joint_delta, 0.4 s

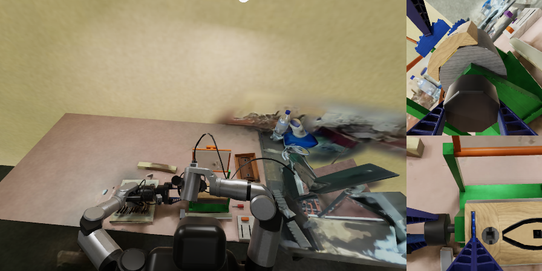R joints 35 -175 -87 -97 -109 77 -7, 393 5 199, 50 -2 -87, 0 -100 2, 2. L joints 111 149 95 -82 19 -64 85, 405 72 105, 0 -100 1, -65 -1 -76, 54. Camera -91 -22 1077, 70 -1 -71, 2 -100 3

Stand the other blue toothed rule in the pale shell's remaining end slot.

R506497505494508490509498 L500500500500500500500475
